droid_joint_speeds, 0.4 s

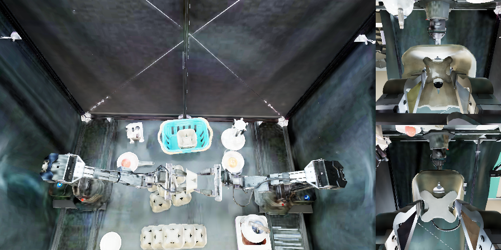R joints -2 -18 57 0 -39 1, 1 -57 249, 1 100 -2, -100 1 1, 55. L joints 0 0 41 -2 -41 1, 1 -30 248, 1 -100 0, 100 1 0, 39. Camera -223 -3 1254, 44 -1 -90, 2 -100 2

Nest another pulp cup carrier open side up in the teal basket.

[0.00, 0.00, 0.00, 0.00, 0.01, 0.00, 0.00, 0.00, 0.00, 0.00, 0.01, 0.00, -0.01, 0.00]
